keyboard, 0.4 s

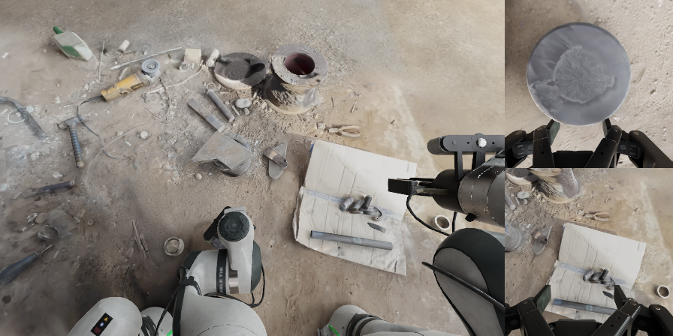R 361 504 199, 0 89 46, 100 0 0, 89. L -36 872 103, 0 100 0, 59 0 80, 65. Camera 893, 0 91 42, 100 0 0

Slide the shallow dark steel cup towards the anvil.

L> a12 w9
